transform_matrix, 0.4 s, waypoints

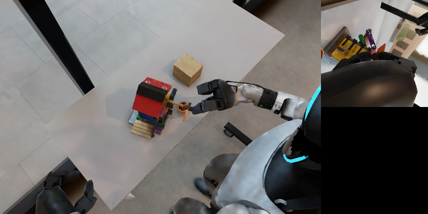R 229 -54 160, 45 81 -37, -19 49 85, 12, tips -19 79 126, -19 97 122, -51 43 53. L 294 280 222, 27 -67 -69, 96 27 11, 25, tips 20 64 126, 15 90 124, 47 33 51. Camera 134 191 719, 28 -30 -91, -73 -68 0
right matrix: -0.875 -0.190 0.446 0.229 0.307 0.494 0.814 -0.054 -0.375 0.849 -0.373 0.160; gripper: 0.012; thumb: -0.019 0.079 0.126; index: -0.019 0.097 0.122; middle: -0.051 0.043 0.053
left matrix: -0.114 0.957 0.268 0.294 0.694 0.269 -0.668 0.280 -0.711 0.109 -0.694 0.222; gripper: 0.025; thumb: 0.020 0.064 0.126; index: 0.015 0.090 0.124; middle: 0.047 0.033 0.051

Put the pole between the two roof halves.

right matrix: -0.876 -0.185 0.445 0.240 0.310 0.491 0.814 -0.050 -0.369 0.851 -0.373 0.160; gripper: 0.000; thumb: -0.019 0.079 0.127; index: -0.020 0.098 0.122
left matrix: -0.113 0.957 0.267 0.294 0.694 0.268 -0.668 0.280 -0.711 0.110 -0.695 0.222; gripper: 0.030; thumb: 0.020 0.065 0.126; index: 0.015 0.090 0.123
